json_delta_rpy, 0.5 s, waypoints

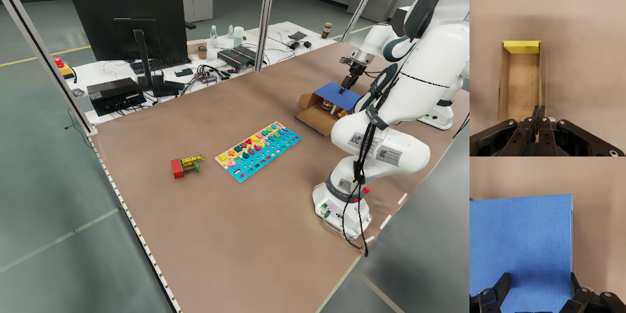R 366 -85 117, -1 23 -97, 4 -97 -23, 80. L 117 70 30, 1 -24 -97, -100 -3 0, 3. Camera -58 1153 752, 48 -46 -75, -63 -77 8

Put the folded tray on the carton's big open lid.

{"right": {"position": {"x": -0.8, "y": -0.9, "z": -4.9}, "rotation": {"roll": -0.1, "pitch": 0.2, "yaw": 0.1}}, "left": {"position": {"x": -1.5, "y": 66.5, "z": 82.1}, "rotation": {"roll": -0.1, "pitch": 0.2, "yaw": -3.5}, "grip": 0.00}}
